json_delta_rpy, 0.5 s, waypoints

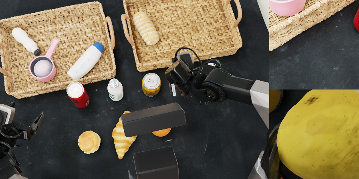R 352 -165 113, 44 -1 -90, -3 -100 -1, 70. L 362 321 170, 73 -49 -48, -54 -84 2, 93. Camera 72 59 1142, 28 -7 -96, -23 -97 0

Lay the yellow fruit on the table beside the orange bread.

{"right": {"position": {"x": -78.9, "y": -20.7, "z": -17.1}, "rotation": {"roll": 0.1, "pitch": 0.9, "yaw": -0.3}, "grip": 0.32}, "left": {"position": {"x": 0.0, "y": 0.1, "z": 0.0}, "grip": 1.00}}
